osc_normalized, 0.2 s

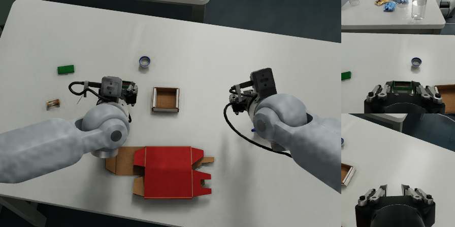R 624 -183 99, 54 19 -82, 34 -94 1, 31. L 658 111 55, 70 -2 -71, -4 -100 -1, 40. Camera 104 -50 1204, 38 3 -92, 7 -100 0

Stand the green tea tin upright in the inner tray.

[0.000, 0.000, 0.000, 0.000, 0.000, 0.000, 0.27, -0.121, -0.156, 0.010, 0.000, -0.005, 0.011, 0.35]
